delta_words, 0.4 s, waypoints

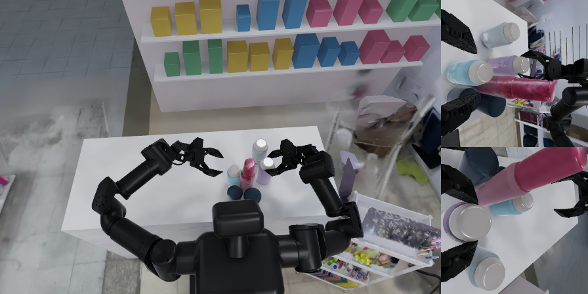R 202 1139 579, -68 71 17, 24 0 97, 68. L -9 1094 554, 85 52 -4, -4 0 -100, 74. Camera 1302, -2 86 52, 100 2 0

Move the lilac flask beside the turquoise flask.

R up 11 tipaway 0 close 40 L away 1 tipaway 0 open 1
